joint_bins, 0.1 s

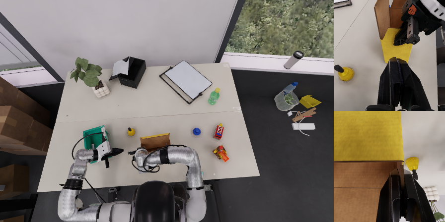R joints -111 -16 88 -2 -15 4 73, 264 93 128, 43 13 -89, -16 99 6, 2. L joints -3 90 11 -6 -60 17 -71, 248 181 195, 24 -80 -55, -95 -30 2, 0. Camera 69 -32 1002, 43 -1 -90, -2 -100 0

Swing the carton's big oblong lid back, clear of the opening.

128 130 131 126 124 130 128 0 128 128 128 128 128 128 128 0
